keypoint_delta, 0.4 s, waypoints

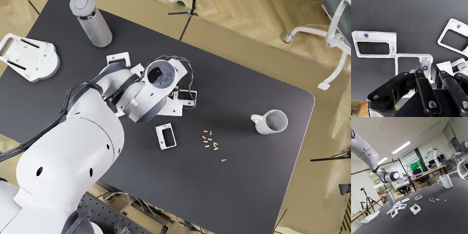R -60 864 288, -7 97 22, -99 -9 5, 21. Camera 964, 0 98 20, 100 0 0

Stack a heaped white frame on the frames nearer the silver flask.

R549505499482500492527508469
